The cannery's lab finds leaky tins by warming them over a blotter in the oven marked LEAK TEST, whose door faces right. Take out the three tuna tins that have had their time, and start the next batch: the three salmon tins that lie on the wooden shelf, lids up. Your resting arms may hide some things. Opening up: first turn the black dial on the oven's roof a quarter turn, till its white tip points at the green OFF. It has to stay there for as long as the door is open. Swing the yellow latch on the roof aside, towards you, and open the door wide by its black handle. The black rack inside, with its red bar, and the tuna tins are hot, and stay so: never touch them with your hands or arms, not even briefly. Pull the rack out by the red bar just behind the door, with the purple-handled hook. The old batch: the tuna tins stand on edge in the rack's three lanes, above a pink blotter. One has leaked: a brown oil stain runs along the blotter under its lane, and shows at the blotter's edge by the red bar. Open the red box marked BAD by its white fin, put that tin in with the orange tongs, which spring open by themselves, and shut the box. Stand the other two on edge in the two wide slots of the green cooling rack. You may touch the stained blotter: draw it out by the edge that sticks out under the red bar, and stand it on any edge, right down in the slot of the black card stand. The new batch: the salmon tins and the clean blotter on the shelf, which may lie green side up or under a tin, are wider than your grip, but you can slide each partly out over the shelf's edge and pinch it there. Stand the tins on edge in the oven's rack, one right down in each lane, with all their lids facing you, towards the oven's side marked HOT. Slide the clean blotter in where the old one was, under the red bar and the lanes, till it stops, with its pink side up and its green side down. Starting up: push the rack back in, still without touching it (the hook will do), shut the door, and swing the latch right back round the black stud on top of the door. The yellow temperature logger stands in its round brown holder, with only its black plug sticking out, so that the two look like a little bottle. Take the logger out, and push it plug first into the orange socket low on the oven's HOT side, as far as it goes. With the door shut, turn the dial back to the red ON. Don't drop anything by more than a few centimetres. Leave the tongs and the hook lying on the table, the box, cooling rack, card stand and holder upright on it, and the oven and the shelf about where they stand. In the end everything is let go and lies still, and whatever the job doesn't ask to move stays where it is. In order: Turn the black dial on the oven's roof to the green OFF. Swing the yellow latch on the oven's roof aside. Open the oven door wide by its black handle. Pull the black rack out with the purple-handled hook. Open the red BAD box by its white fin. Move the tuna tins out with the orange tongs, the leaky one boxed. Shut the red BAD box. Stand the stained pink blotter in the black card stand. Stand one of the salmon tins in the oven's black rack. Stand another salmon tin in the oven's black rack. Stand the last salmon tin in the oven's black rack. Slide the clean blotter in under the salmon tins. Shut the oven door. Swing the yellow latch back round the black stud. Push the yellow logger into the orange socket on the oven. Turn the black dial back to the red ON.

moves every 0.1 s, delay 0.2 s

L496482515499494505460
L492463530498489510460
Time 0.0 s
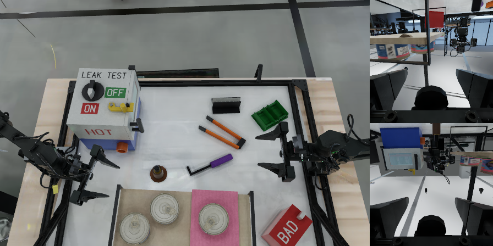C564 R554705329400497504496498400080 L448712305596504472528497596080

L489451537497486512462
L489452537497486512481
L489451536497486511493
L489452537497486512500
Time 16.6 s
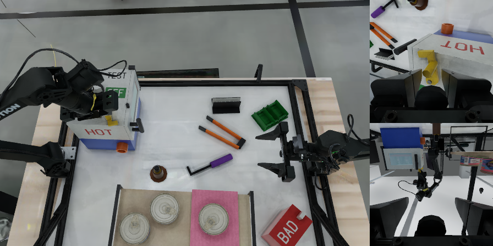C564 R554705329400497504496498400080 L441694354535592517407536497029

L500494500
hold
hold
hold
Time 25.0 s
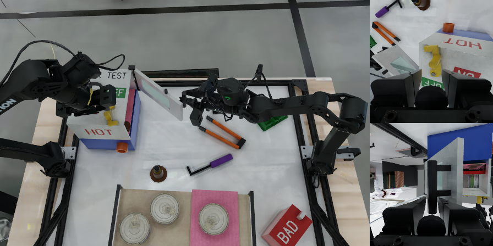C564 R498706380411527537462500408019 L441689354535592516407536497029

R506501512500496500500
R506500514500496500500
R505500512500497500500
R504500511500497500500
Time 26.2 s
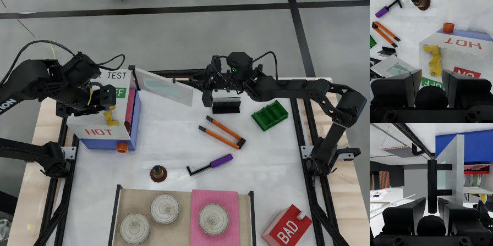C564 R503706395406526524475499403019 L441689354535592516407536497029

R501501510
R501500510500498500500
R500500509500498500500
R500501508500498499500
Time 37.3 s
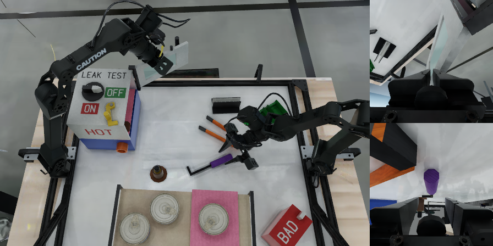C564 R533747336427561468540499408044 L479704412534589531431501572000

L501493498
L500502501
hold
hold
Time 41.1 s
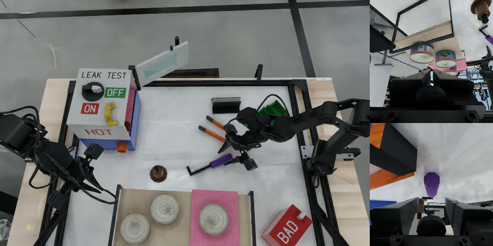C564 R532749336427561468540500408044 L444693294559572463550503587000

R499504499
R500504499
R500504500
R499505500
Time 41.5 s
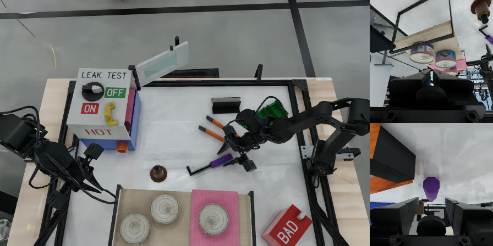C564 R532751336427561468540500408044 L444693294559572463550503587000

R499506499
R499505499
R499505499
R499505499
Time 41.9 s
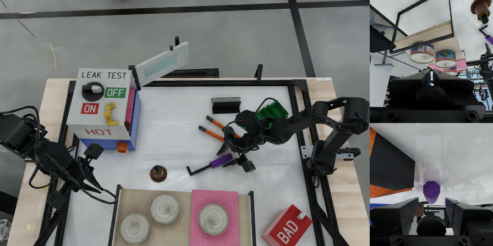C564 R531753336427561468540500408044 L444693294559572463550503587000

R500505499500500501500
R500503500500500501460
R500501500500500500460
R500500500500500500469
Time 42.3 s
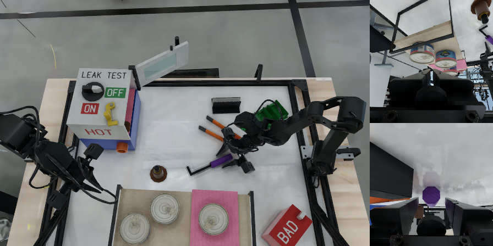C564 R531754336427560468540501408031 L444693294559572463550503587000

R500500500500500500480
R500500500500500500480
R500501500500500500480
hold
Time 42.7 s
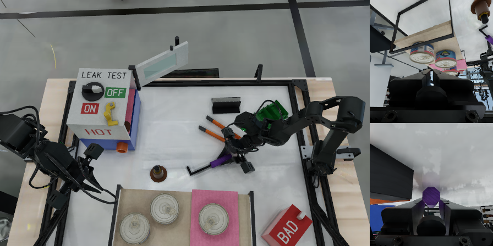C564 R531755336427560468540500408022 L444693294559572463550503587000

hold
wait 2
R496481503495501498490
R491462505491503497490
R483462509486505497490
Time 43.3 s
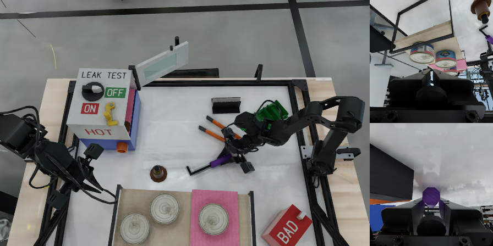C564 R530752336427560468540499408022 L444693294559572463550503587000

R478472511483506496490
R476476514482506496490
R477478513482506495490
R477479512482506495490
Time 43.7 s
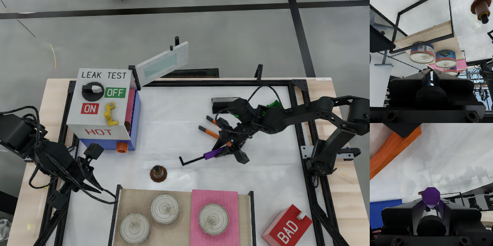C564 R522740340428557460531476408022 L444693294559572463550503587000

R476478513481506495490
R476478513481506495490
R477478513481506495490
R477479512482506495490
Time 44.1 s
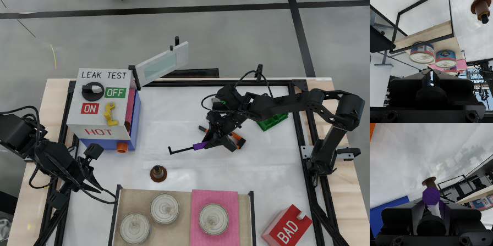C564 R513732346428551453521451415022 L444693294559572463550503587000

R476478513482506496490
R476477513481506496490
R477478513481506495490
R477478513481506495490
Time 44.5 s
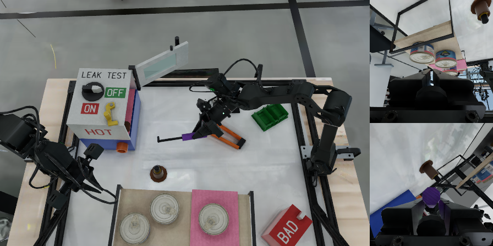C564 R503725351426543448509430429022 L444693294559572463550503587000

R476478513481506495490
R476478513482506495490
R477478514482506495490
R476478513482506496490
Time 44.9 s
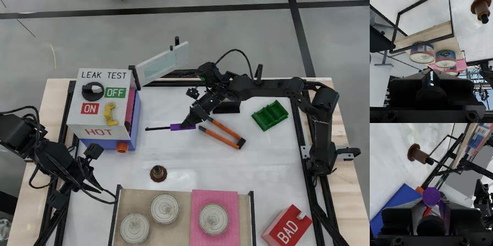C564 R494717356424535445497414450022 L444693294559572463550503587000

R476478513481506496490
R476477513481506495490
R477477513482505495490
R487486508489503497490
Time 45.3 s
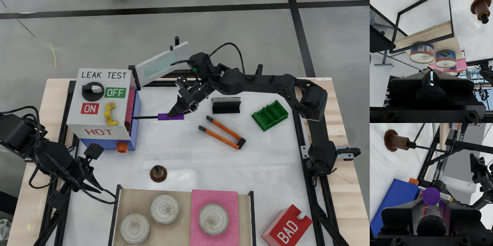C564 R484709362421526444487404474022 L444693294559572463550503587000

R496495503496501499490
hold
hold
R499498500
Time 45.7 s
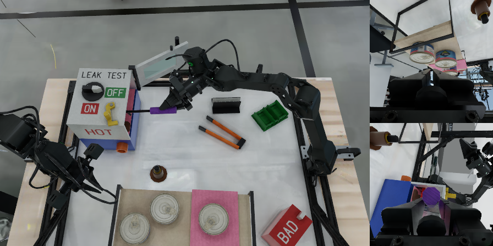C564 R480706364420523444484403484022 L444693294559572463550503587000

hold
hold
hold
hold
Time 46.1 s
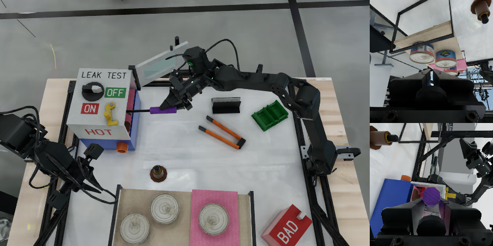C564 R480706364420522444484403484022 L444693294559572463550503587000

R494499501
R488499500
R486500500
R487500501
R487499501
R486499501500500501490
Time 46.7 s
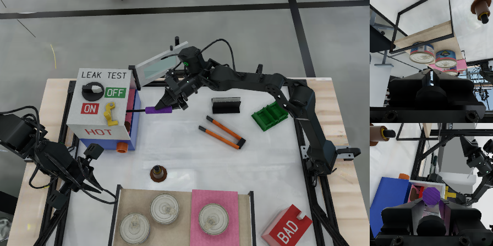C564 R475706364420522444484403484022 L444693294559572463550503587000

R485501501
R487500501
R492506501
R496512501
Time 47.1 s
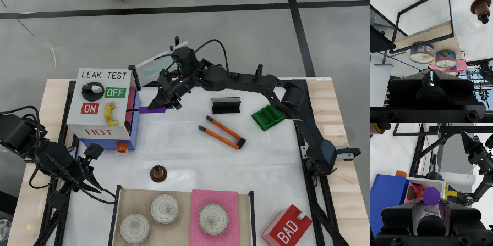C564 R470706364420522444485402484022 L444693294559572463550503587000

R498515501
R499513500
R505507500
R511505500
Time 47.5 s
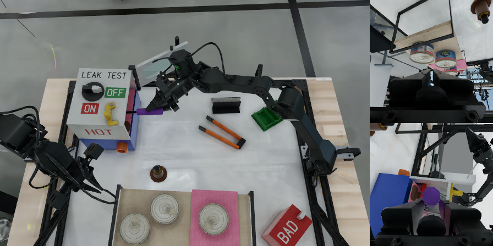C564 R469711364420522444485403484022 L444693294559572463550503587000

R514505500
R510503500
R510502500
R513501499
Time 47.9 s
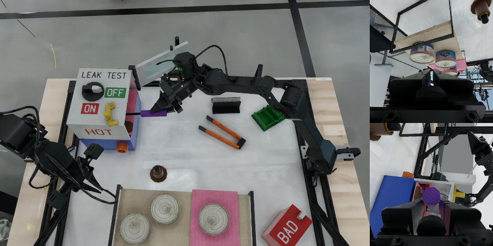C564 R473713364420522444485403484022 L444693294559572463550503587000

R516502500
R514501499
R513501499
R514501500
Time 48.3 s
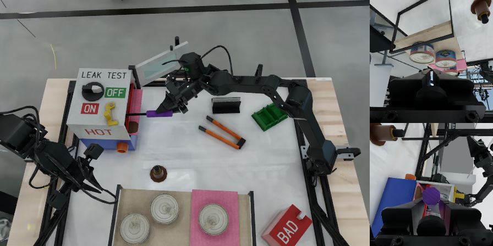C564 R478713364420522444485402484022 L444693294559572463550503587000

R516501500
R514501499
R513501499
R514501500
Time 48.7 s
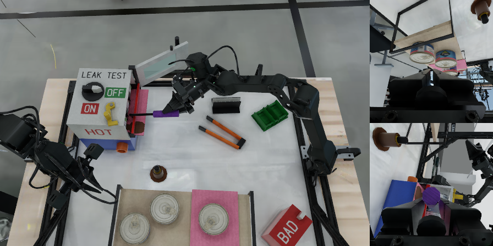C564 R483713364420522444485402484022 L444693294559572463550503587000

R516500500
R514500499
R514501499
R514501500
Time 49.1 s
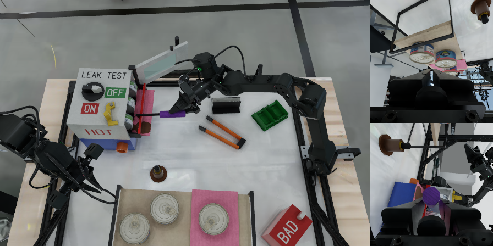C564 R489713363420522444485402484022 L444693294559572463550503587000

R515501499
R514500499
R514501500
R515500500
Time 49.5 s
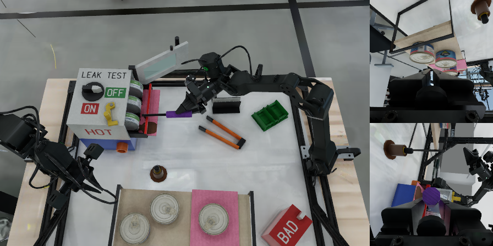C564 R494713363420522444485402484022 L444693294559572463550503587000

R516500499
R513501499
R513500499
R515500499
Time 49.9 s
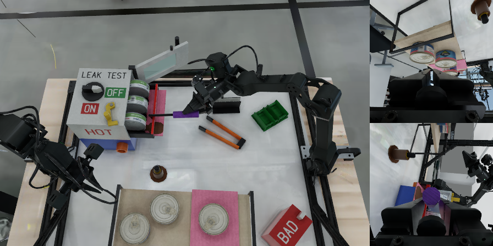C564 R500713363420521444485402484022 L444693294559572463550503587000

R516500499
R514500500
R507500500
R502499499
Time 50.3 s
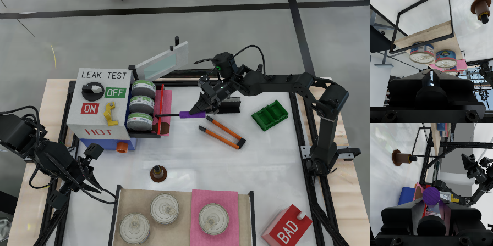C564 R505713363420521444485402484022 L444693294559572463550503587000

R500484499
R501467500
R509461499
R519462499
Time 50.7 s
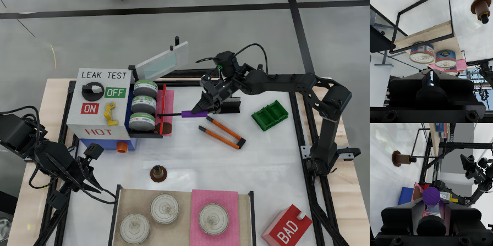C564 R506707363420522444485402484022 L444693294559572463550503587000

R514480499
R505493500
hold
hold
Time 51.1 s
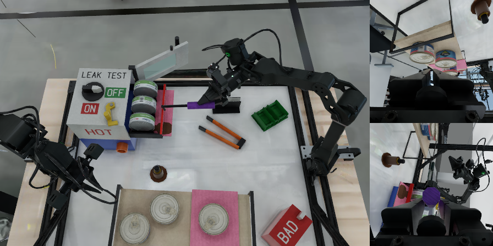C564 R510697363420521444486402484022 L444693294559572463550503587000

hold
R501490485
R501480470
R501485477519495513490
R500495493538490526490
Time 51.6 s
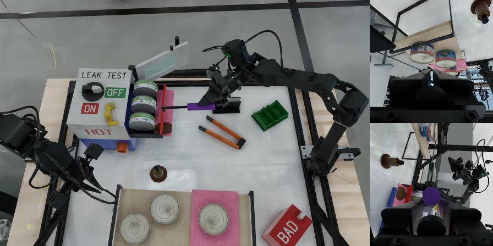C564 R510693357420521444485402484022 L444693294559572463550503587000

R500500501548488533490
R500500500547489533490
R501500500528493520490
R501500500509498507490
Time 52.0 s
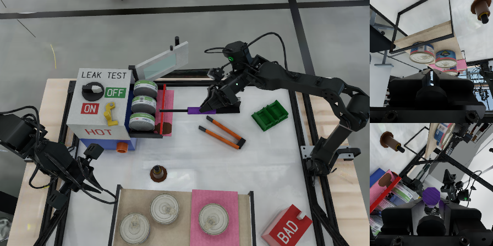C564 R510691355420521444527429435022 L444693294559572463550503587000

hold
hold
hold
hold
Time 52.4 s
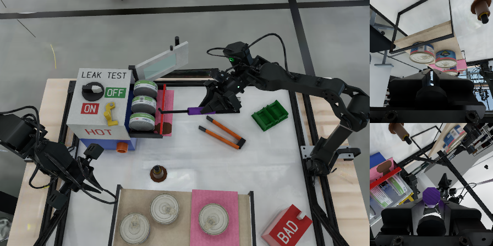C564 R510691355420521444532436430022 L444693294559572463550503587000

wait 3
R499506499502500500490
R499519495506500500490
R500538490512501500490
R503555484517501499490
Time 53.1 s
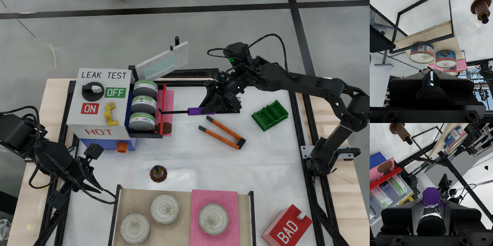C564 R511694354420523445532439428022 L444693294559572463550503587000

R507566480521501499490
R514571478525500499490
R522573477527498498490
R528569477527496497490
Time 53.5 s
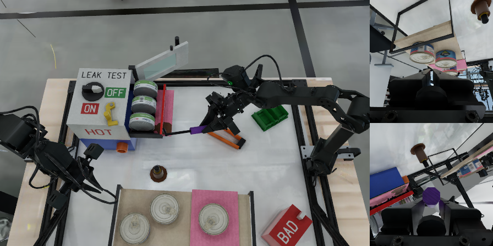C564 R514719346420538453532461414022 L444693294559572463550503587000

R532561479525495497490
R532551483522495497490
R527537487517495497490
R517521493511497498490
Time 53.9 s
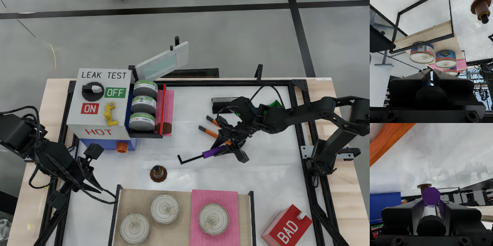C564 R527744337426556464538491408022 L444693294559572463550503587000

R506508497504499500490
hold
hold
hold
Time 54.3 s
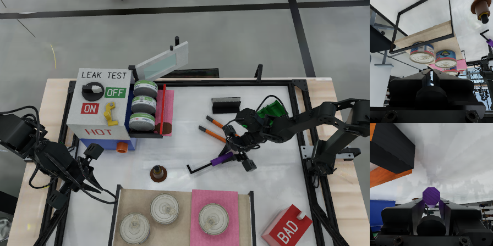C564 R531748336427560468541500409022 L444693294559572463550503587000

hold
R500502500
R501505500
R500505500
R500505500
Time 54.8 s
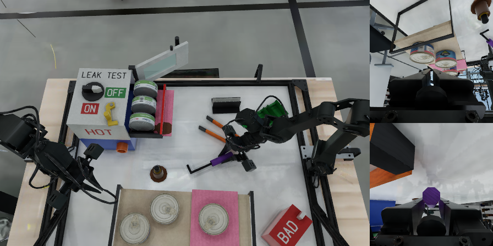C564 R531749335427560467541500409022 L444693294559572463550503587000

R500505500
R500505501
R500504500
R500504500
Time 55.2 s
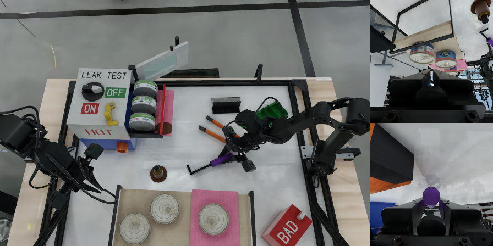C564 R531751335427560468541500409022 L444694294559572463550503587000

R500505500
R500505500
R500505500
R500505500
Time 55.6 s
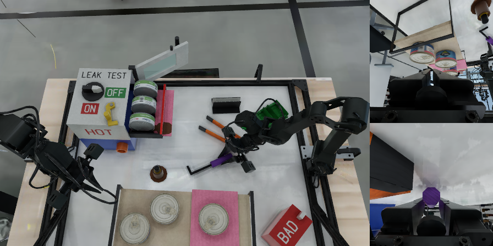C564 R531753336427560468540500409022 L444694294559572463550503587000

R500503500500500500525
R500501500500500500525
R500500500500500500520
hold
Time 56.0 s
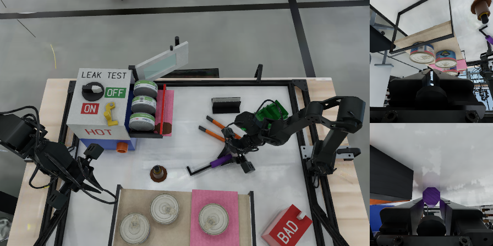C564 R531754336427560468541500409042 L444694294559572463550503587000

hold
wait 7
R506480498
R513460496
R523459485
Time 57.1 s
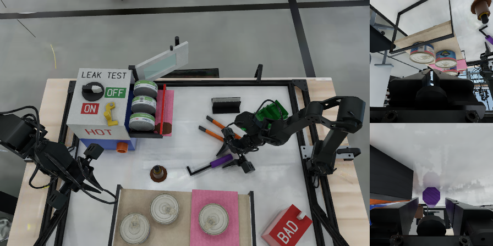C564 R531751336426559468540501409045 L444693294559572463550503587000

R530466474
R533471469500500499484
R534472469499501499484
R533471470499500499490
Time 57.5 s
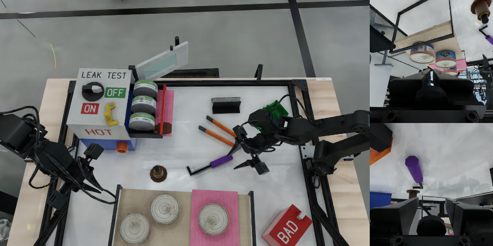C564 R542737327427560468541500409039 L444693294559572463550503587000

R534471470
R533470470
R533470470
R533470470499501500500
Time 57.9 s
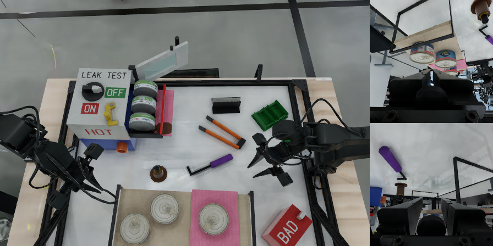C564 R556725314428561467541499409029 L444693294559572463550503587000

R534471471
R533470471
R532469471499501500500
R519481483
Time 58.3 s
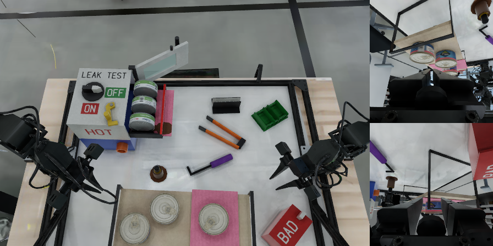C564 R569712302427560467541500409029 L444693294559572463550503587000

R506493495
hold
hold
hold
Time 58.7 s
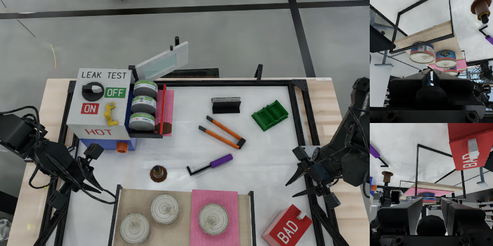C564 R574707298427559466541499409029 L444693294559572463550503587000

hold
R502503497499498501500
R509510488499492502500
R519521478499485503500
R527527472497480504500
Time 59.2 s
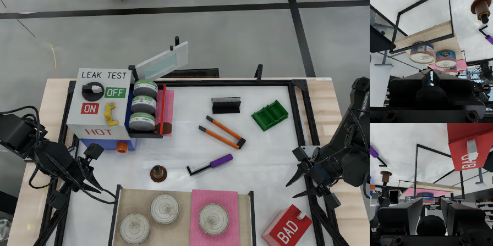C564 R576709296428558463545498411029 L444693294559572463550503587000

R530529472497479504500
R528525477497481504500
R519517486498488503500
R508508495499495501500
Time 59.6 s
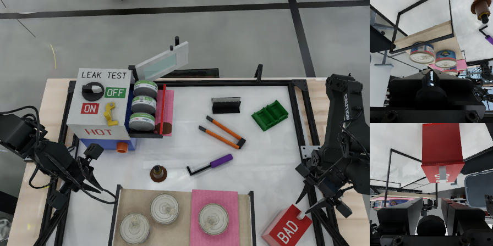C564 R587719285438553442568499426029 L444693294559572463550503587000

R502501499
hold
hold
hold
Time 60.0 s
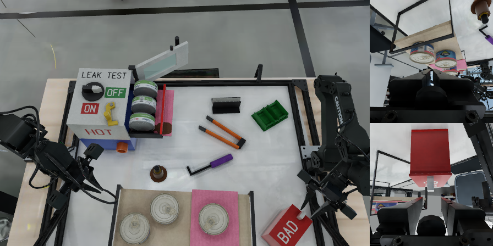C564 R589721284440551438571498430029 L444693294559572463550503587000

hold
R499503500
R498505499
R498506498
R498505498
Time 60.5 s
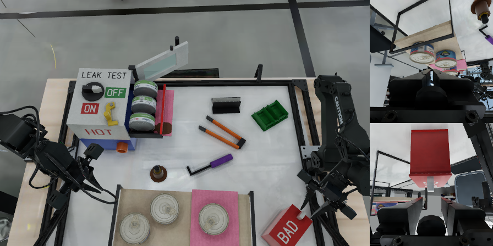C564 R588722284440551439570498429029 L444693294559572463550503587000

R499505498
R499505499
R499505499
R498505499
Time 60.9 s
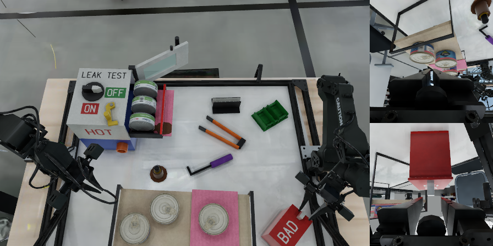C564 R588724283440551439571498429029 L444693294559572463550503587000

R498505498
R498505498
R499505498
R499505499
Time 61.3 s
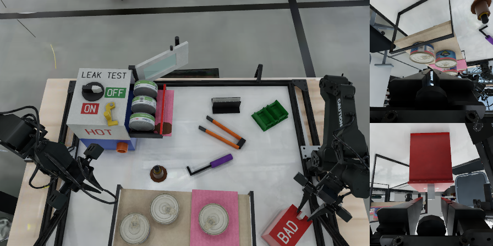C564 R587725282440551439571498429029 L444693294559572463550503587000

R499504499
R500503500500500500479
R500501500500500500479
R500500499500499500488
